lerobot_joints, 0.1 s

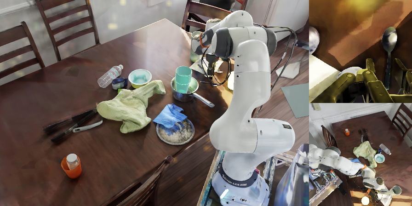R joints -66 49 2 -86 -10 130 -62, 267 -637 53, -14 1 -99, -7 100 2, 32. Camera 63 586 1060, 29 -63 -72, -90 -43 1
{"j1.pos": -66.5, "j2.pos": 48.9, "j3.pos": 1.6, "j4.pos": -86.1, "j5.pos": -9.7, "j6.pos": 130.4, "j7.pos": -62.2, "grip.pos": 36}

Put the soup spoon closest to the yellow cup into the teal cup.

{"j1.pos": -65.2, "j2.pos": 45.4, "j3.pos": 1.6, "j4.pos": -92.5, "j5.pos": -10.1, "j6.pos": 134.1, "j7.pos": -60.9, "grip.pos": 37}
